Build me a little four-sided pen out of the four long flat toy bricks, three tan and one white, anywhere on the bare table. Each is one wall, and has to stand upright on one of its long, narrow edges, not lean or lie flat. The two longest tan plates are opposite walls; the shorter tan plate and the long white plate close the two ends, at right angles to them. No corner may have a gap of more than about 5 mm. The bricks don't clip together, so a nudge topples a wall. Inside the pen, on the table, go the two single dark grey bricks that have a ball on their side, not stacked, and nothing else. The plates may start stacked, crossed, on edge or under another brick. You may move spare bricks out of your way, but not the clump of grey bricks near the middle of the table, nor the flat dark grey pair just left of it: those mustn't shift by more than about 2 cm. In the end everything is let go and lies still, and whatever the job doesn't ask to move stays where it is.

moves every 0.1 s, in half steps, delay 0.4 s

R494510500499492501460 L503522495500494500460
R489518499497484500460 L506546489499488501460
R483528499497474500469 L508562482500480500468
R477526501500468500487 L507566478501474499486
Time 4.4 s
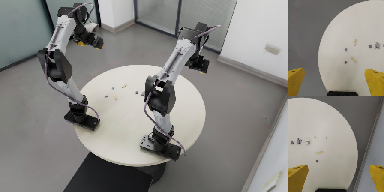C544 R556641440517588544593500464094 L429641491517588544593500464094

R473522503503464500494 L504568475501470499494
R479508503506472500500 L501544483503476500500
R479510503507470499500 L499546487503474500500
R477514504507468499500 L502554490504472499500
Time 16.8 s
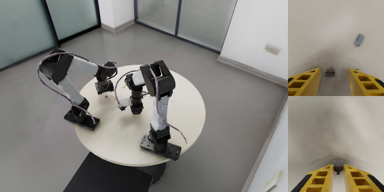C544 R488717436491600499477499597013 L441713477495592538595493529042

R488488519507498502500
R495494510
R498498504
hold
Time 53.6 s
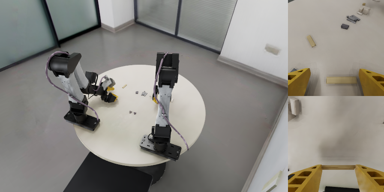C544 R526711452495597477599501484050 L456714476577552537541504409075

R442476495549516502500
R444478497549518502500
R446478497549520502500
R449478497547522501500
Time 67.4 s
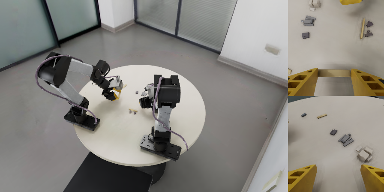C544 R505709458458553574588504548067 L464707462563577500482515403050

R499462501528448502500 L526484496529540520500
R498466507530460503500 L526484496529540517500
R494472508522472504500 L526484493529540517500
R492478509517482507500 L526484493529540517500
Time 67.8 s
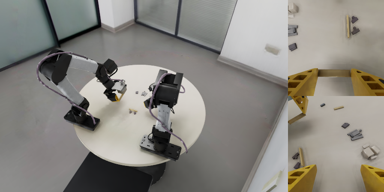C544 R508707454437557553569510571067 L467707457550586492458516411050

R491482511512488508500 L527484492530540516500
R492484509506492510500 L529484493532540515500
R492486509504494510500 L529484493533540513500
R494486511504496510500 L527482495532540512500
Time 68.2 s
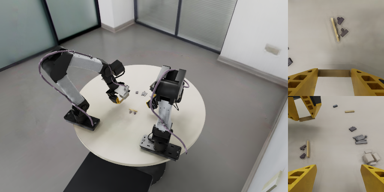C544 R509705453430554546556503583067 L470707453537592491437518424050

R494488508502498509500 L526482493533540510500
R496492504501498507500 L527482492532540509500
R497496503 L529482490534540508500
L532482491535540506500
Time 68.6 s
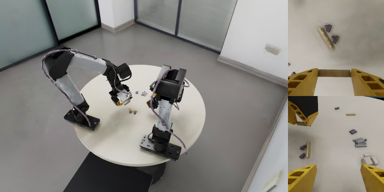C544 R509704454428552545553500585067 L473707448526596495420519443050

L532482491535540503500
L532482491537538502500
L533480492537538499500
L535480491537540499500
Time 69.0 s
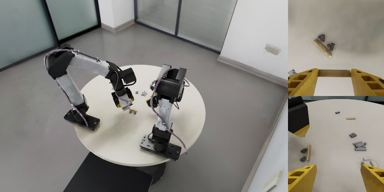C544 R508703454426549545552501585067 L475707443519598504409520465050

L533482489537540497500
L533482489539540495500
L526492487537540497500
L516504488537538502500
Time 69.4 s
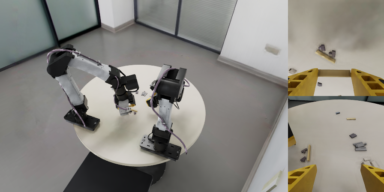C544 R508702454425549545552501585067 L478707438518597515403520489050

L505518493532532509500
L501522499528526510500
L500520503522520510500
L501514504518516508500
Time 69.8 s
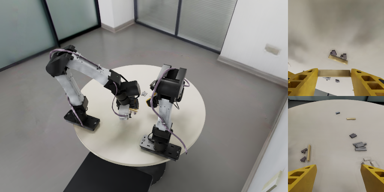C544 R508702454425549545552501585067 L483706434526593526404523514050

L500512506514512506500
L498512504511510506500
L497514505509510508500
L498514504509508508500
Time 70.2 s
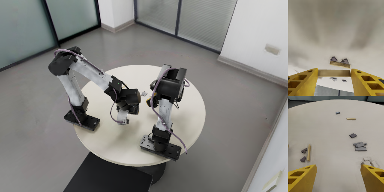C544 R508702454425549545552501585067 L483710432525591533405516528050

L498512504508508506500
L501504504507506502500
L502500506506504500500
L504498504506504500500
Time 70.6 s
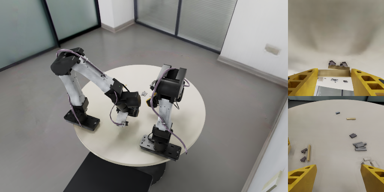C544 R508702454425549545552501585067 L482712432523591535406511533050

L504498504504504502500
L504498504
L504496504
L505496503
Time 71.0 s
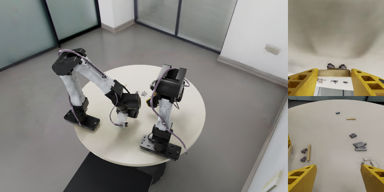C544 R508702454425549545552501585067 L482714432522591536406509534050

L504496502
L504496502
L506496500
L506496500
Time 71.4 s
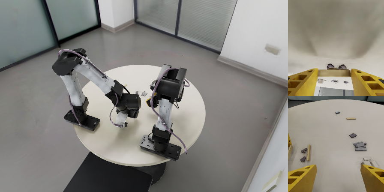C544 R508703454426549545552501585067 L482714432522590537407508535050

L504496499
L506496500
L507504502503498500500
L507510505506498500500
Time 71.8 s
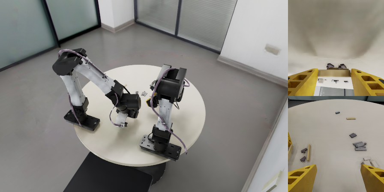C544 R508703454426549545552501585067 L482714432521590537407507536050

L504510504506498500500
L502510506507500502500
L501510507507500505500
L500512508507500505500
L502508509507500502500
L505506509508500500500
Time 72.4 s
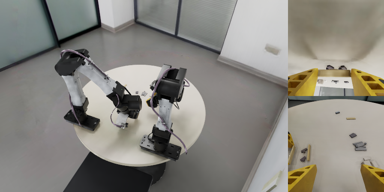C544 R508703454426549545552501585067 L482715433520590540407505536050

L502504506
L503500503
L504498502
L504498499
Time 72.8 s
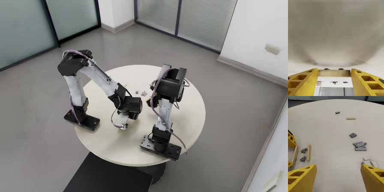C544 R508703454426549545552501585067 L482717434517589543407501536050

hold
hold
hold
L501500499499500499518
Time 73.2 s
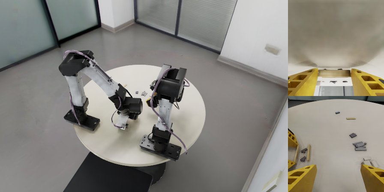C544 R508703454426549545552501585067 L482718435517588545407500536050

L501500499500500500518
L500500500499500501511
hold
hold
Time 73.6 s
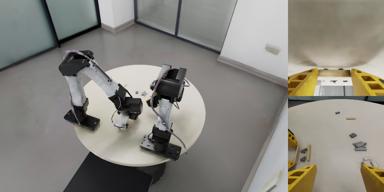C544 R508703454426549545552501585067 L482718435517588545407500536054

hold
L500492500497500497500
L506484500499500493500
L511468498498500486500
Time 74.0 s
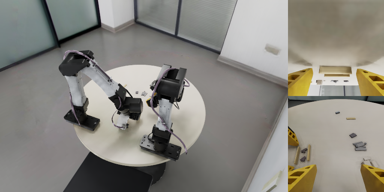C544 R508703454426549545552501585067 L482717435518588545407500536067

L517454498496500480500
L514462498495498483500
L507478499498498491500
L501490499
L500492500
L503492500
L503492500
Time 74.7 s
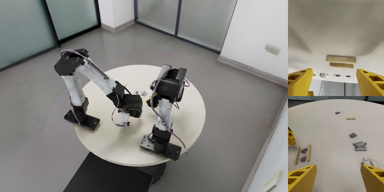C544 R508703454426549545552501585067 L485713435524586544407507536067

L503492500
L503492500
L501494499
hold
hold
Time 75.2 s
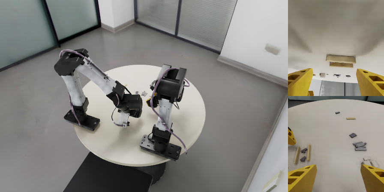C544 R508703454426549545552501585067 L484713435524587544407507536067

hold
hold
R500486506506500498495 L501488499498496491500
R498472510512500495495 L503472500497490487500
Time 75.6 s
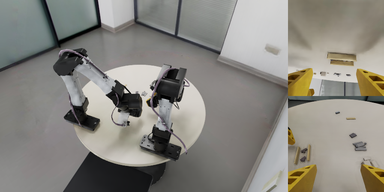C544 R508703454426549545552501585067 L485712435525586544407508536067

R495472515513500494494 L500460503494480484500
R491474516512500495500 L497456503491472481500
R486484515506500498500 L491470505491460484500
R484490512 L483484507491452490500
R484490512 L477498510490446495500
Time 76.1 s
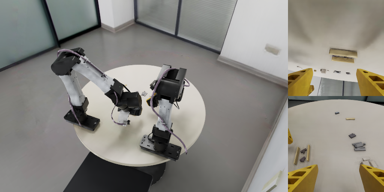C544 R509702455426549547553499585062 L485709435527586544407512533067

R484492512503500500500 L477502513492444497500
R484494512 L477508510492442500500
R482496510 L474510513492440500500
R481500509 L474510513490440498500
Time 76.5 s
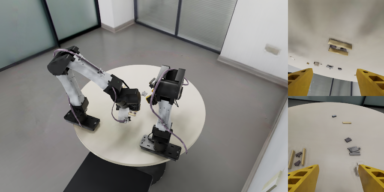C544 R508700458427548549553495584059 L482703435523587544403518515067

R481502509 L474512513489440499500
R482504510500500500500 L472512511490440501500
R482504510 L473514508490440501500
R483506507 L473514508490442501500
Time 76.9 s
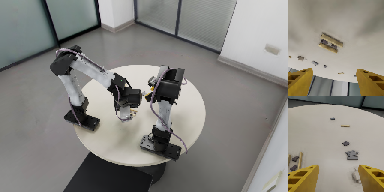C544 R506699461427547550553493584059 L478702436510589545402518487067

R483508507 L473514508490442501500
R483506507 L470512508490442501500
R482504510 L471512507489442502500
R484502512 L471512507489442502500
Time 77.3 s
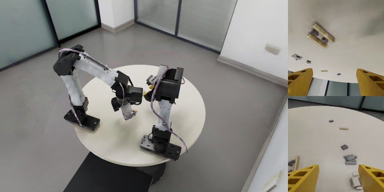C544 R504698463428546551553491584059 L473702438496590542410516459067

R484500515 L473514505490442504500
R485498516500500500500 L470514505490442504500
R485496519 L469514504490442504500
R486494520 L469512504490444504500
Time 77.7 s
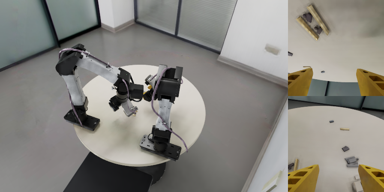C544 R502699464427547550553493584059 L468702439484592536426513434067

R485494522503500500500 L470512502490444504500
R486490526 L471512504490444504500
R486490526 L471512504491444505500
R484488527 L470510502491444505500
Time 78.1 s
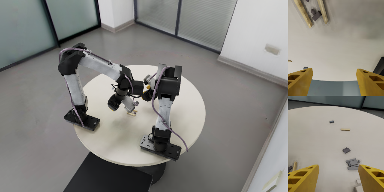C544 R500700465427547550554494584059 L463702441475593525448509415068

R486486529507500499500 L470510502491444505500
R486486529507500499500 L469510504490444504500
R486488529 L467510502490444504500
R486488529 L466510501490444504500
